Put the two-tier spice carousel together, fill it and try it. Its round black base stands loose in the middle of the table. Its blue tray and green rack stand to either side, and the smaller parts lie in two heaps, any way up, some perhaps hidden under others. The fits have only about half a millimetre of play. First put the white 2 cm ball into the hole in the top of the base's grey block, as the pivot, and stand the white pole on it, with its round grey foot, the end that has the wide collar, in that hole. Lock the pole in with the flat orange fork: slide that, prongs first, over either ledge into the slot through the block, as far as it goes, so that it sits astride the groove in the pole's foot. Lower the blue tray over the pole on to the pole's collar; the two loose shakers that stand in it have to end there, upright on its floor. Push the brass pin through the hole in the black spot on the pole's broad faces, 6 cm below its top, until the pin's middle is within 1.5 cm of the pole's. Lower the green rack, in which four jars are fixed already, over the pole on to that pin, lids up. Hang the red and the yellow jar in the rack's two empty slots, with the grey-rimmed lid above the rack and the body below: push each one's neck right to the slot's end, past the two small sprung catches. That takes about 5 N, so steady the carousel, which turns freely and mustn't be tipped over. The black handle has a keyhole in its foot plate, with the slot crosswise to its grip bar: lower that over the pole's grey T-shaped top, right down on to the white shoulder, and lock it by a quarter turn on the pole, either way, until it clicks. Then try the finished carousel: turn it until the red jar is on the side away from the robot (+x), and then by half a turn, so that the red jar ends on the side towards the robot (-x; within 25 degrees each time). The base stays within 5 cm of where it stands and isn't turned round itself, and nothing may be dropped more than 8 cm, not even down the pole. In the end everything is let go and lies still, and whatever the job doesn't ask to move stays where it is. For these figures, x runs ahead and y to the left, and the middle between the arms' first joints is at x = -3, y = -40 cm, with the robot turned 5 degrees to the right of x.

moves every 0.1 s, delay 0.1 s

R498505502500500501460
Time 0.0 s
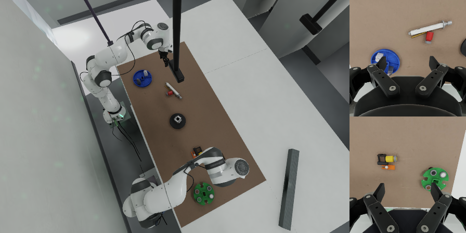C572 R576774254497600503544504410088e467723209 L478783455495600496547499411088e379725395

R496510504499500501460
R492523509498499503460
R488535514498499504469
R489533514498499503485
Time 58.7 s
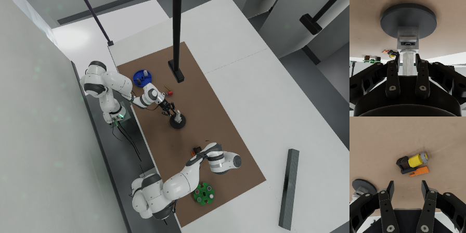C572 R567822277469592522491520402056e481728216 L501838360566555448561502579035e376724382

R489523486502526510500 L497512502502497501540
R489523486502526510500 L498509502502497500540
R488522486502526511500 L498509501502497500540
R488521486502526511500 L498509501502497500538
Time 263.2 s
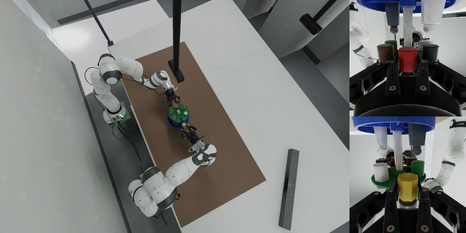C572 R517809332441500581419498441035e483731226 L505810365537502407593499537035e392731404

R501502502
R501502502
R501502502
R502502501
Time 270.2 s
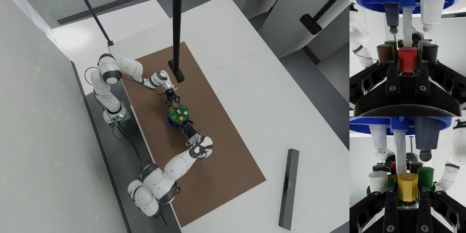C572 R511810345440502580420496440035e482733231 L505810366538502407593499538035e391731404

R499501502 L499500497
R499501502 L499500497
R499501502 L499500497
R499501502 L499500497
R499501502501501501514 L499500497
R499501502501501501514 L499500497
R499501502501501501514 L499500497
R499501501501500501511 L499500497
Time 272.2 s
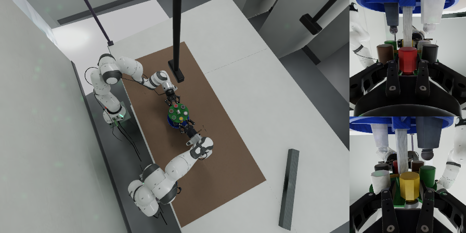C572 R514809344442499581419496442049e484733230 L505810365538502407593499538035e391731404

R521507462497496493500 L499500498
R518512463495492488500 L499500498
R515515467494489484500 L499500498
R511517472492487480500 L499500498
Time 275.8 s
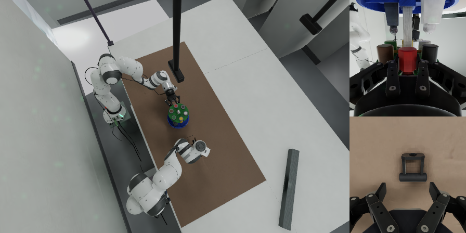C572 R548851289503600507532506405083e469725219 L505810365538502407593499538035e391731404

R497493493500498491500
R497492494500499493500
R496491496500501494500
R496490497501501495500
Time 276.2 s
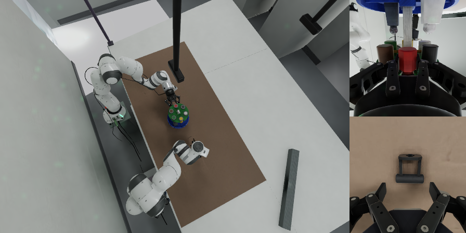C572 R548852288507600506535504406083e468724218 L505810365538502407593499538035e391731404

R496489498501501496500
R496489498501501496500
R496489498501501496500
R496490498501501497500
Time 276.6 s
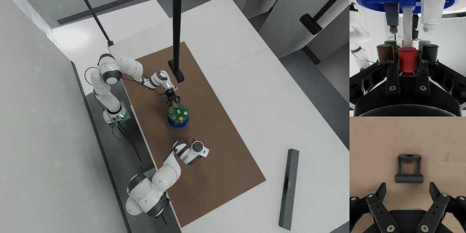C572 R549851288509599506535503406083e467724217 L505810365538502407593499538035e391731404

R496493498
R498496498
hold
R502502499
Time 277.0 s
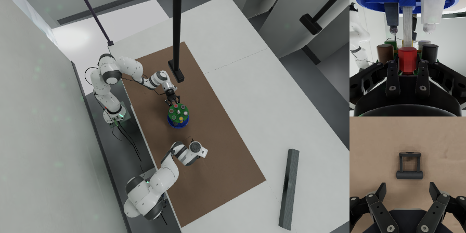C572 R547849287510599507534503406083e465723215 L505810365538502407593499538035e391731404

R503503500
R502503501
R502503502
R502503502
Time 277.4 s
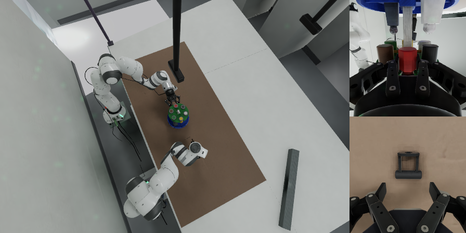C572 R547849287510599507534503406083e465723214 L505810365538502407593499538035e391731404

R502503502
R502503502
R502503502
R502502502
R503502502
R503501502
R503500502
R502499502
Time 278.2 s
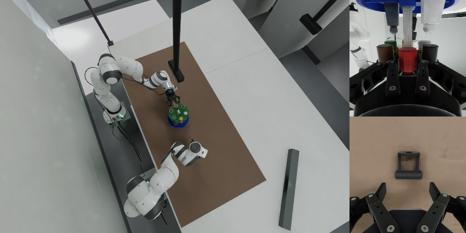C572 R547850287510599507534503406083e466723215 L505810365538502407593499538035e391731404

R502499501
hold
hold
hold
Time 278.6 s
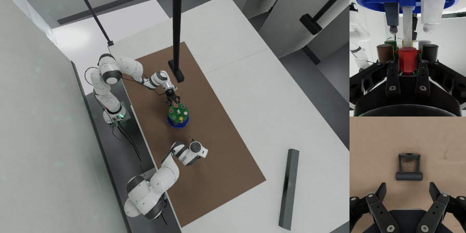C572 R548849287511599507534503406083e466724216 L505810365538502407593499538035e391731404

hold
R499504499
R500509499
R501517499
R502522500
R503524500
R502520500
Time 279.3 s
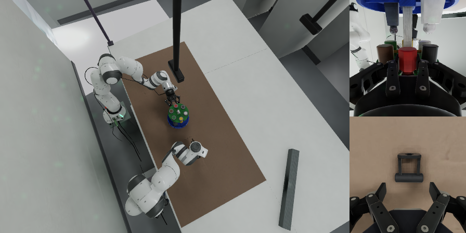C572 R548854288510599506534503406083e468724218 L505810365538502407593499538035e391731404

R502517499
R502513499
R502510499
R502509500
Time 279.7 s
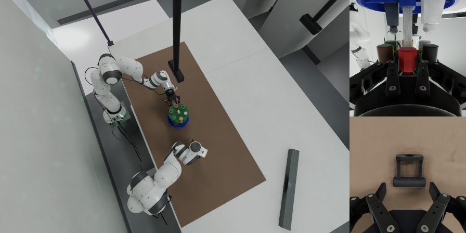C572 R548859288510599506534502406083e471726221 L505810365538502407593499538035e391731404

R502509500
R502507499
R502507499
R502507500
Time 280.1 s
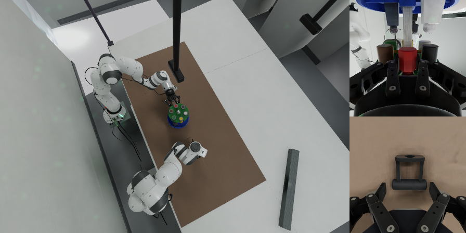C572 R549861288510599506535502406083e472726222 L505810365538502407593499538035e391731404

R502505500
R501503500
R501501499
hold
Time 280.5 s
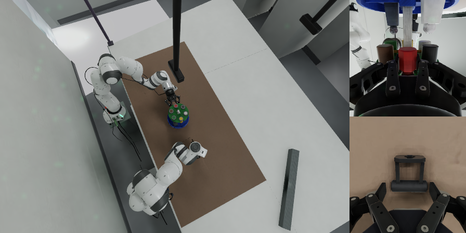C572 R549863288510599506535502406083e472727223 L505810365538502407593499538035e391731404

hold
hold
R501500499502501500460
R500500499502501501460
R499501500501501501460
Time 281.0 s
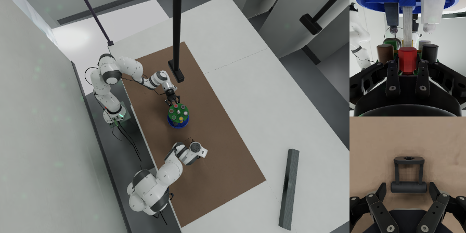C572 R550862288511599507534503406067e472727223 L505810365538502407593499538035e391731404

R497501500501500501460
R497501500501499501460
R497501500500499501460
R497501500500499500460
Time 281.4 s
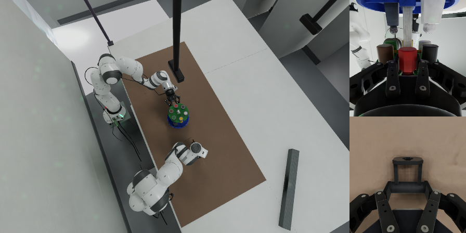C572 R550862288510599507533504406065e472727223 L505810365538502407593499538035e391731404

R497501500
R497501500
R497501500
R497501500
R497501500
R497501500
R497501500
R497501500
R497501500
R497501500
R497501500
R497501500
R497498500
R497495500
R497485500
R497474500
R497460501501500502490
R497447500501502504490
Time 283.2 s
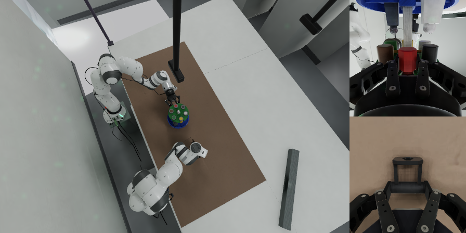C572 R549860289510599508534504406065e471726221 L505810365538502407593499538035e391731404

R495436503503505508490
R494431506505508512490
R492429509507510516490
R491429511508512519490
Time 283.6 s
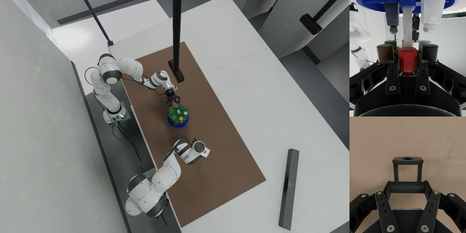C572 R548847290503599510528509404065e467724217 L505810365538502407593499538035e391731404

R491430512509513520490
R492432513509513521490
R492432513509513522490
R493432512509514522490
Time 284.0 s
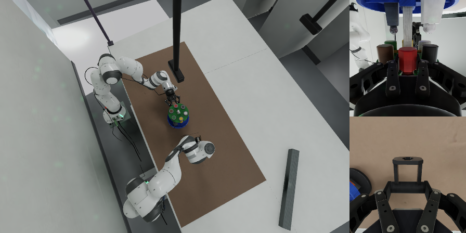C572 R545829295485597521512522403065e465723213 L505810365538502407593499538035e391731404

R493432512509514522490
R493432512508516522490
R493433513508516523490
R493434513507516523490
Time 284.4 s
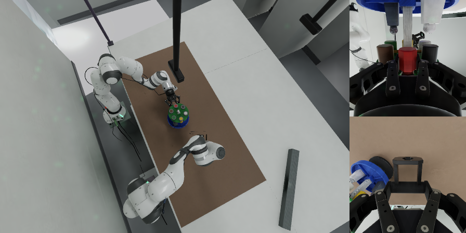C572 R541808300466587536491535407065e466723212 L505810365538502407593499538035e391731404

R494434513507515523490
R495435513506515524490
R494440516506515524490
R493445518506515524490
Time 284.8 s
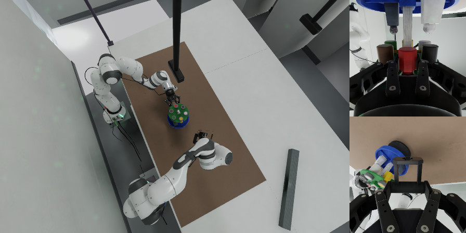C572 R538789304454574550469539414065e467723211 L505810365538502407593499538035e391731404

R488457526506514524490
R483467531506514524490
R486480523503510518490
R483489526503509517490
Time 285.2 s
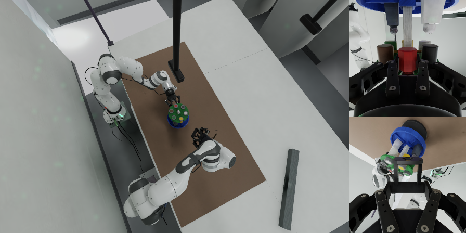C572 R535779312449560561451539422065e468723211 L505810365538502407593499538035e391731404

R478493531504509518490
R478495530504509517490
R476497533504510517490
R475497536504511518490
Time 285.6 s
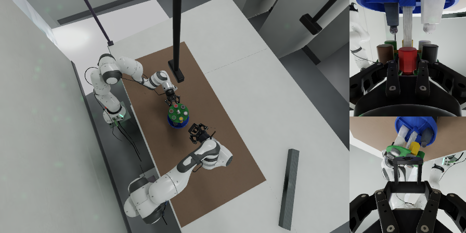C572 R529778322446546570438534429065e468723213 L505810365538502407593499538035e391731404

R477496531503509516490
R474495532504510517490
R473493534504510518490
R476493530504509516490
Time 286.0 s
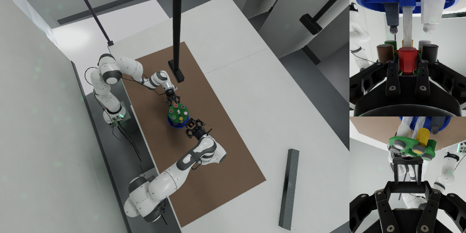C572 R524778332446535577428528437065e467723214 L505810365538502407593499538035e391731404

R474493531504509516490
R473492534505510518490
R475491529504509516490
R474493529504509516490
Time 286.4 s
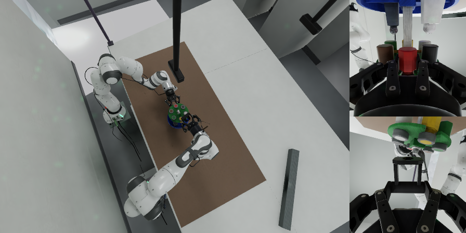C572 R517778344451521585417519447065e466723215 L505810365538502407593499538035e391731404

R476492526504508516490
R478491524504508515490
R482492518503506512490
R485493515503505511490
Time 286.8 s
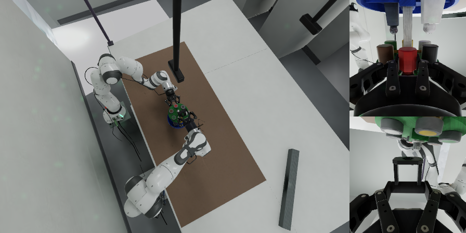C572 R512779353456511589411510455064e464723216 L505810365538502407593499538035e391731404

R487493512503504510490
R488494511503503509490
R489495510503503508490
R490495510503502507490
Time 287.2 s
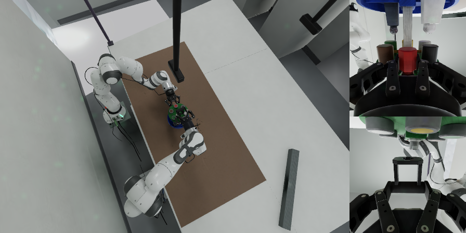C572 R509779356460506592408504460064e464723217 L505810365538502407593499538035e391731404

R491495509503502505490
R492497508503501505490
R493498507503502504490
R494498506503501503490
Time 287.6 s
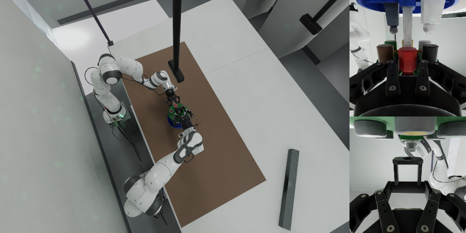C572 R508780357463502593407499463064e464723217 L505810365538502407593499538035e391731404

R494496505503500502490
R495494504
R495492504
R495491504
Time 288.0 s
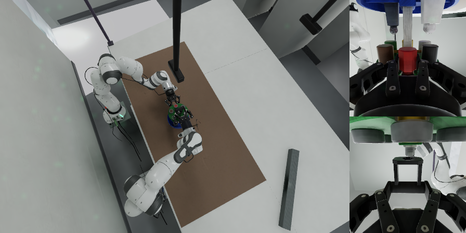C572 R508782358464502593407498464064e464724218 L505810365538502407593499538035e391731404

R495491504
R495492503
R497493502
R499494501
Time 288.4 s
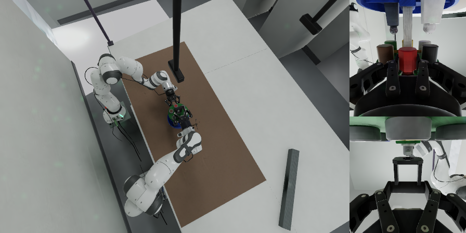C572 R506781359463500593407498463064e464724218 L505810365538502407593499538035e391731404

R501495500
R502497499
R501498499
hold
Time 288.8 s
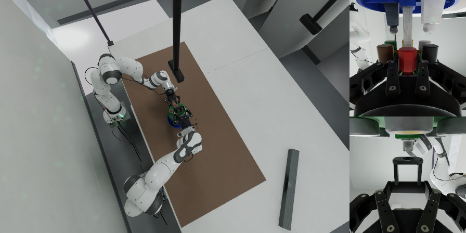C572 R507779359463499593407499463064e464724218 L505810365538502407593499538035e391731404

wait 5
R500504500
R499507500499500499490
R499507500
R499510500
R499513500
R499513500
R499512499
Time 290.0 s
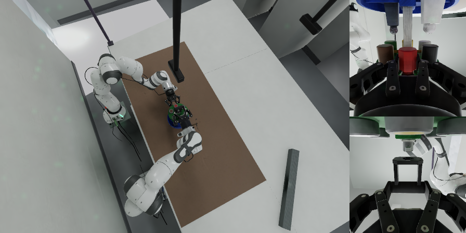C572 R507780359463499593407499463064e464724218 L505810365538502407593499538035e391731404

R499509499
R499507499
R499507499
R499507499
R499506499
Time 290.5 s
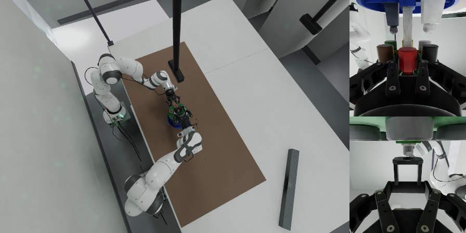C572 R507781359463500593407499463064e464724219 L505810365538502407593499538035e392731404

R499505500
R500502500
hold
hold
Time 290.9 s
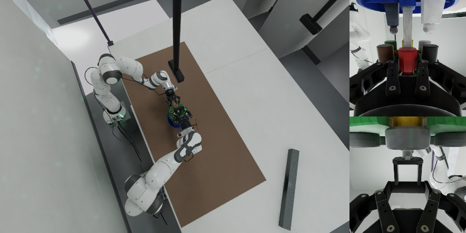C572 R506783358463500593407499463064e464724219 L505810365538502407593499537035e392731404

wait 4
R500500500500501499490
hold
R500501500
hold
R500501500
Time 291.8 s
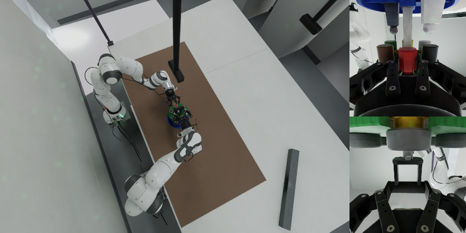C572 R506783359463500593407500463064e464724219 L505810365538502407593499537035e392731404

R500502500
R500502500
R500503500
R500504500
R500505500
R500506500
R500508500
R500509500
R500510500
R500512500
R500513500
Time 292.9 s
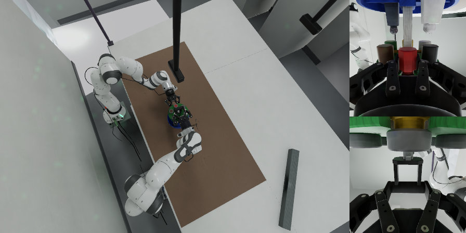C572 R507783359463500593407501463064e464724219 L505810365537502407593499537035e392731404

R500514500
R500516500
R500516500
R499516500
R499516500
R499516500
R499516500
R499516500
R499515500
R499515500
R499515500
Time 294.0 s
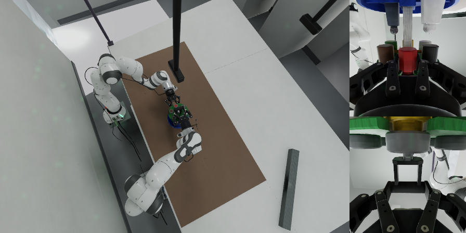C572 R507783358464500593407501464064e465724219 L505810365538502407593499537035e392731404

R499515500
R500513501
R500506501
R500505501
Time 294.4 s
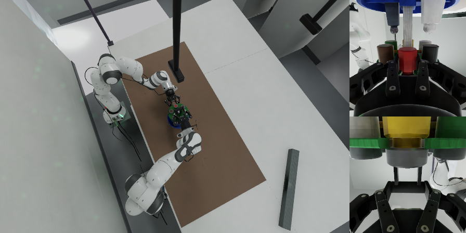C572 R507786358464500593407500464064e465724220 L505810365537502407593499537035e392731404

R500505501
R500505501500499500523
R500505501500499500523
R500505501500499500523
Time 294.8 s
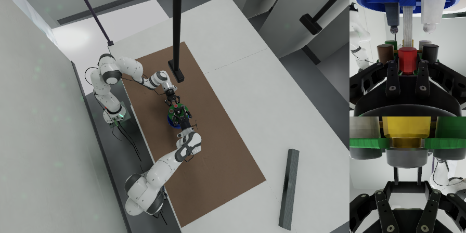C572 R507786358464500593407500464067e465724220 L505810365537502407593499537035e392731404

R500504501500499500518
R501497500500500500505
R501490499
R501487499
